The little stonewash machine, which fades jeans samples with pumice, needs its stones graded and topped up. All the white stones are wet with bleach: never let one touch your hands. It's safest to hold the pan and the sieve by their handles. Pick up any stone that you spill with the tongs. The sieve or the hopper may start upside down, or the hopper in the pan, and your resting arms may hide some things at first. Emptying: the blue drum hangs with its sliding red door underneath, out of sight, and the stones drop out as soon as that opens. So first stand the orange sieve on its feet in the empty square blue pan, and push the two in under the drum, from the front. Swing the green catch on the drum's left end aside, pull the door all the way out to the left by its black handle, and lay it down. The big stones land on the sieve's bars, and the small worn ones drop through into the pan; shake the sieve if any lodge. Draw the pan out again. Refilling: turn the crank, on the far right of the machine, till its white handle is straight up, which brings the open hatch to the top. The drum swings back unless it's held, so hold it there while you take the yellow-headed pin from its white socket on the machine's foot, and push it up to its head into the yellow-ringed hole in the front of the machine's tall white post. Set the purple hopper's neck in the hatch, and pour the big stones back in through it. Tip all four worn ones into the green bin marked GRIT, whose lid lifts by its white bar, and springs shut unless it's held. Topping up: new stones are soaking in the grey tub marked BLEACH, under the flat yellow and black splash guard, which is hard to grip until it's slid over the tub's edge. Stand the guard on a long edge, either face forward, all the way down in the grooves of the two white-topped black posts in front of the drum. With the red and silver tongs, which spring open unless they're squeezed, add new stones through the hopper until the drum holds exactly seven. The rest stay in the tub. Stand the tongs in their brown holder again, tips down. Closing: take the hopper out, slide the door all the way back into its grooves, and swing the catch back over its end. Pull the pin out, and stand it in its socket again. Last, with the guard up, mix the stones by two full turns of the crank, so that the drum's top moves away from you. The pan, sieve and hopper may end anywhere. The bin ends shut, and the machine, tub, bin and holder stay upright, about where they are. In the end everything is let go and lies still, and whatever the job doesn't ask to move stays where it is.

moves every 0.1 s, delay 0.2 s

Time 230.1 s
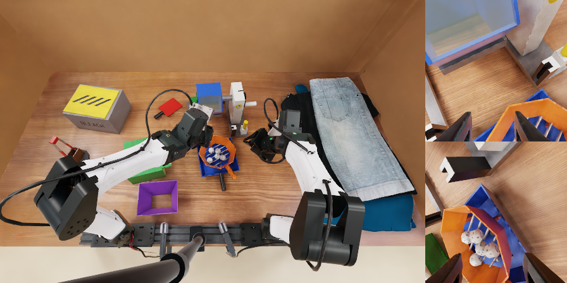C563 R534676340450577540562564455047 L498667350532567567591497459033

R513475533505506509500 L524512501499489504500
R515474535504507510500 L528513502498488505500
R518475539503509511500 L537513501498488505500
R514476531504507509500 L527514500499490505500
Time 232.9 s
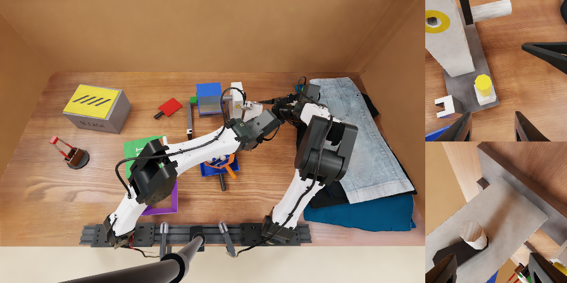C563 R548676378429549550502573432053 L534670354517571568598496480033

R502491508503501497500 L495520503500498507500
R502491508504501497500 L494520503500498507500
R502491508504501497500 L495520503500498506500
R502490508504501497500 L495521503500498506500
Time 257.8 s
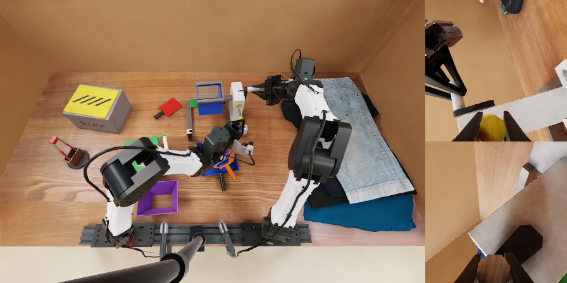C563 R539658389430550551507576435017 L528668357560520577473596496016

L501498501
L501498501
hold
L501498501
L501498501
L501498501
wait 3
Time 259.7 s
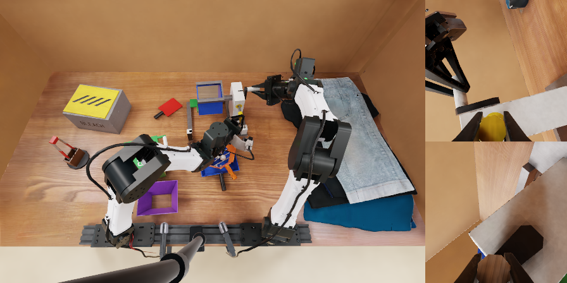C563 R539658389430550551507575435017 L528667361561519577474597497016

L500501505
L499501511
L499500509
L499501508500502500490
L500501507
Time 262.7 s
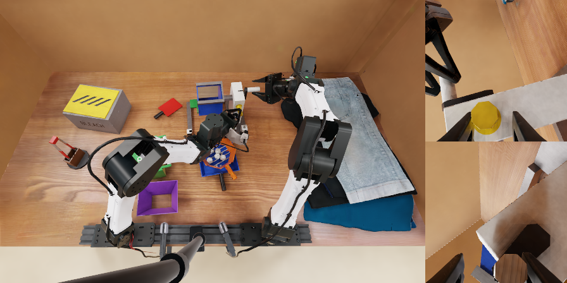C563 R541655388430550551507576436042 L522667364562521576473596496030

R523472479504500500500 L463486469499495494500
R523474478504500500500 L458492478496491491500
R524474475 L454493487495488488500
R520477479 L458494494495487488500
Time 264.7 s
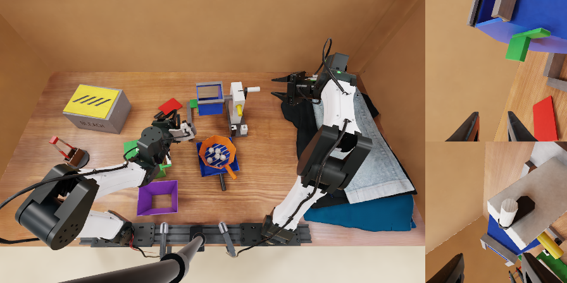C563 R553644380431549553508579439042 L464658361523516596533591477020

R499497494 L457501495495487484500
R499497494 L462503494495488486500
R499497494 L462502495495488486500
R499497494 L461502497495488485500
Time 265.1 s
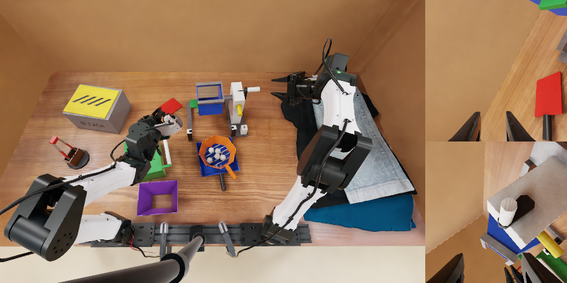C563 R553644379431549553508579439042 L449657363509520597549584478020

R499497494 L466498498497489486500
R499497494 L467492500499489485495
R499498495 L466488503499489484495
R500501497 L469486503500490485500
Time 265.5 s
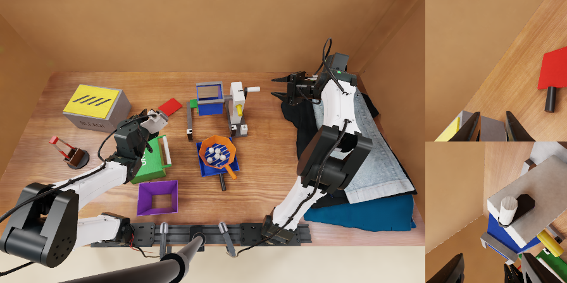C563 R553643379431548553508579439042 L438660363500527596559578478018

R501504498 L469485504501490485500
R501505498 L467486505500489484500
R501505498 L470487505500490486500
R500505499 L469487506501489485500
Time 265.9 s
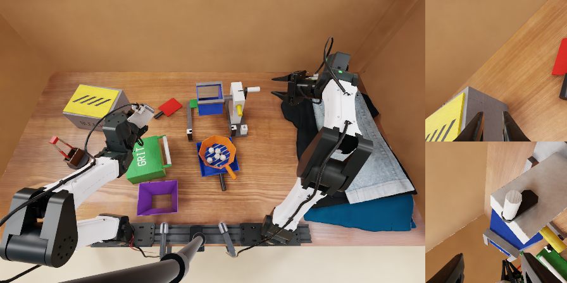C563 R553642378430548553508579439042 L426659366491533594571568483016

R500505499 L467491507499489485500
R500505499 L470495507498490486500
R500505499 L470496508498489486495
R500505499 L468497509498489485495
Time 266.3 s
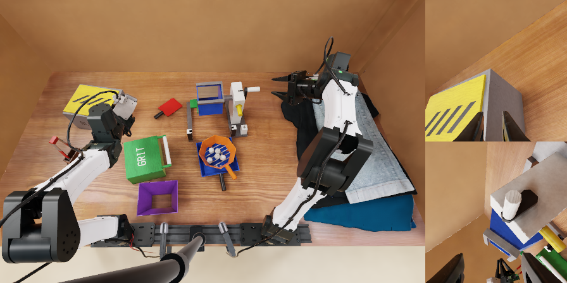C563 R553642378430548553508579439042 L412656369482538591582557492014

R500505499 L470496508498490487500
R500503499 L469496510498489487500
R501502500 L469497511498489486500
L471497511498489487500
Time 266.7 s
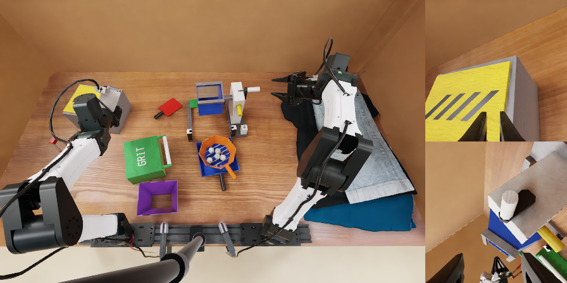C563 R552643378430548553508578438042 L402655372477545587588547499011

L469497511498489487500
L467497513498488487500
L469497512499489488500
L469498513499488487500
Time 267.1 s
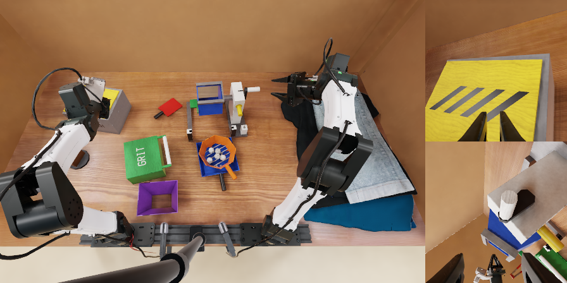C563 R553643378430548553508578438042 L389655378472553580593535510011

L468499514498488486500
L469499514498488487500
L468499515498488488500
L467499517498488488500
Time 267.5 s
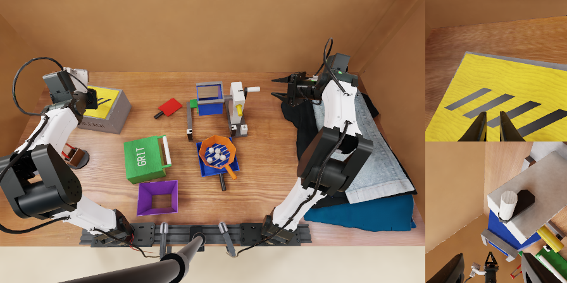C563 R553643378430548553507578438042 L379655382469560574595525519011

L468499517499488488500
L467499516498488488495
L467500517498487487495
L468499517499488489500
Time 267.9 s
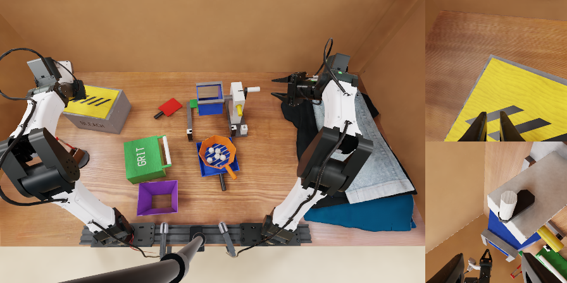C563 R553643378430548553507578438042 L367655388469568566594515530006

L468500517499488489496
L471501515498489489500
L474500515499489490500
L478501513500491492500
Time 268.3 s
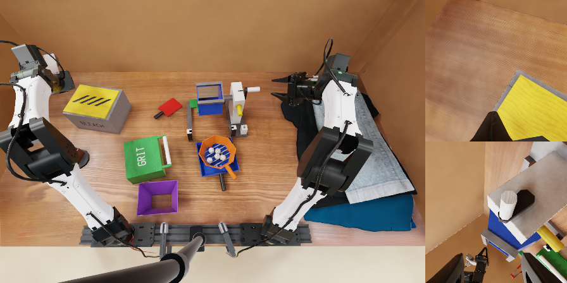C563 R553643378430548553507578438042 L356655394469575559591505541000

L488501509501494495500
L497506501501496498500
L504509495
L508512491
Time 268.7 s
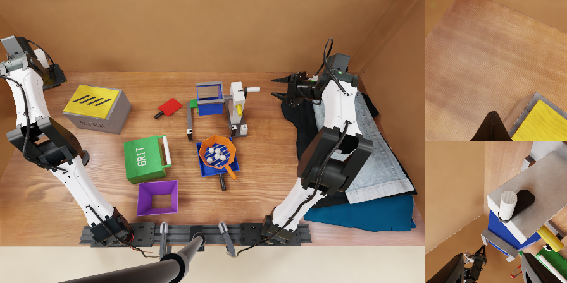C563 R553643378430548553507578438042 L350657397470576557588500547000

L509502488
L508489489
L508483489503499502500
L508485489
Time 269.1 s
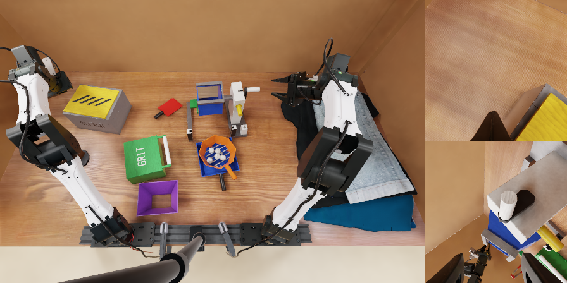C563 R553643378430548553507578438042 L351664396471579554588500547000

L508490489
L507491491
L506489493
L505486494
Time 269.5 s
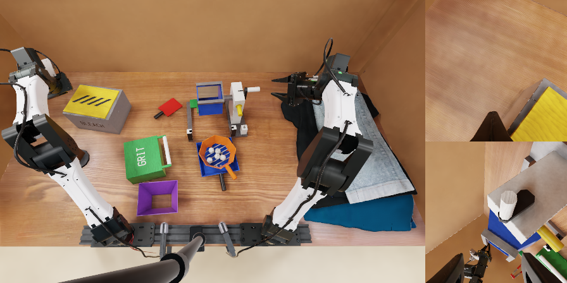C563 R553643378430548553507578438043 L352664394471578555588500547000

L504485494
L504486494
L505486494
L504485494
L505485494
L504485495
L504485495
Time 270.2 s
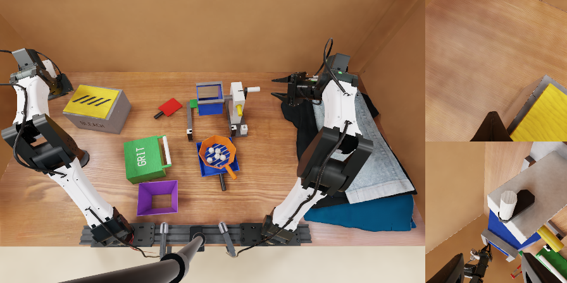C563 R553643378430548553507578438043 L352665394471578555588500547000

L504485495
L504485494
L504485495
L505485494
L504485494
L504485494
L504485495
L504485494
L504485495
L504485495
L504485494
L504485494
L504485495
L504485495
L504485494
L506494492
L507501491
L508506488
L508506489
L507502491
L506497492
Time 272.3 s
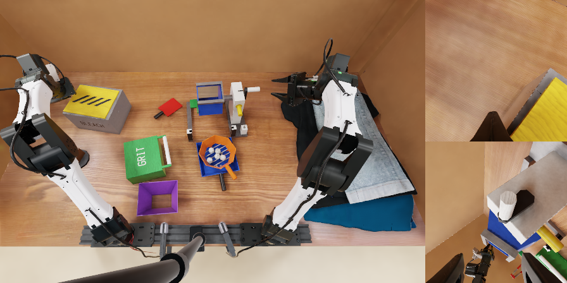C563 R553643378430548553507578438043 L352670393471578555588500547000

L505494493
L505494493
L505497493
L505500493
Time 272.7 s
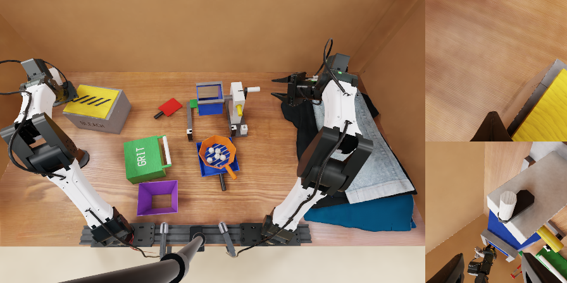C563 R553643378430548553507578438043 L352672393470577556588500547000

L506501492
L506501492
L507501492
L507501492
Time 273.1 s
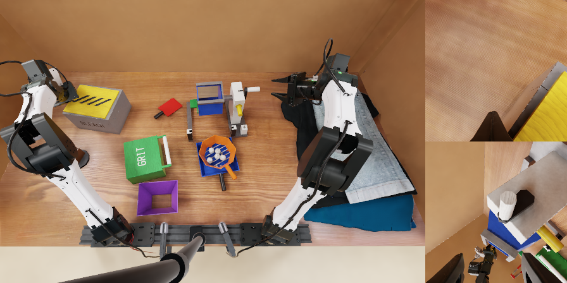C563 R553643378430548553507578438043 L352672393469576557588500548000

L507501491
L507501491
L507501492
L507501492
L507501492
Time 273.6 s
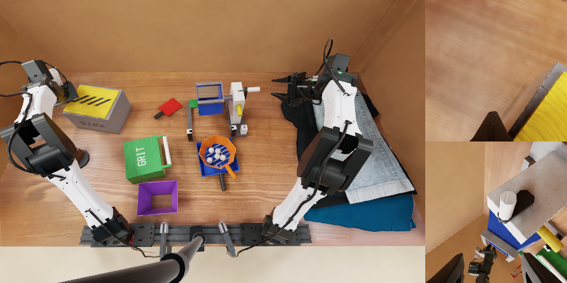C563 R553643378430548553507578438043 L352672393469576557588500548000

L506501492
L506501492
L505501493
L505501493
L505501493
L504501494
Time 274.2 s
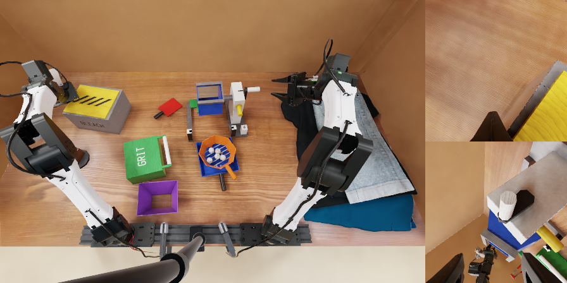C563 R553643378430548553507578438043 L353672392469576557588499548000

L503501495
L503501495
L503501496
L503501496
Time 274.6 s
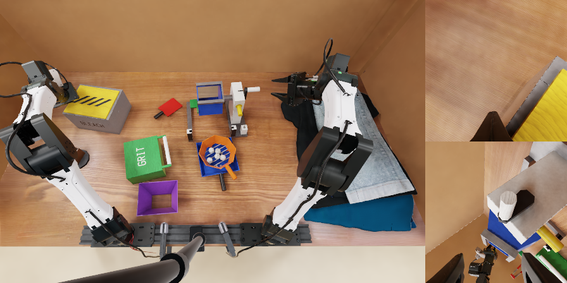C563 R553643378430548553507578438043 L353672392469576557588499548000

L502501496
L502501496
L502501496
L502501496
L502501496
L502501496
L502501497
L501501498
L501501499
L501501499
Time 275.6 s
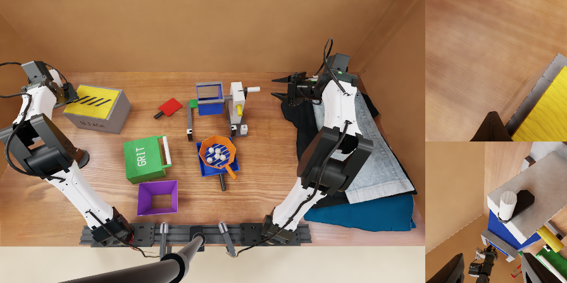C563 R553643378430548553507578438043 L353672391469577556587500549000

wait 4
L505502499
L509502498
L513503498
L516505501
L519506503
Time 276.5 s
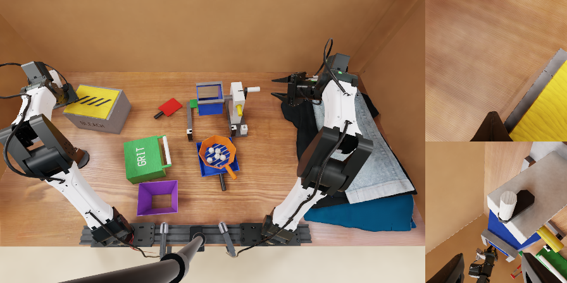C563 R553643378430548553507578438043 L353671389468577556587500550000

L521508503
L524509503
L527510504499502498500
L529511504499503497500
